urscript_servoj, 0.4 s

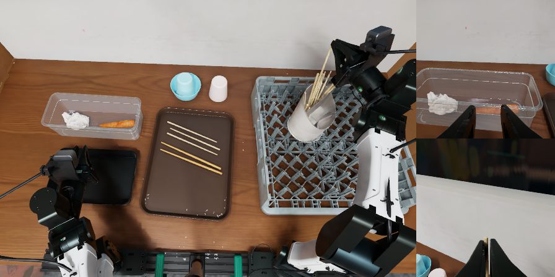R joints -22 92 82 13 -51 1, 477 -312 423, 89 46 2, 46 -89 3, 3. L joints 30 33 10 17 28 2, 271 323 217, 99 6 -9, 6 -100 0, 19. Camera 8 -4 869, 43 -2 -90, 2 -100 3
servoj([-0.3907, 1.6062, 1.4254, 0.2315, -0.8872, 0.0170]) # right
rq_move(246) # right
servoj([0.5153, 0.5724, 0.1678, 0.2971, 0.4813, 0.0284]) # left
rq_move(201) # left

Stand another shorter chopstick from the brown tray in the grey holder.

servoj([-0.4266, 1.5865, 1.1001, 0.5195, -0.9254, 0.0093]) # right
rq_move(255) # right
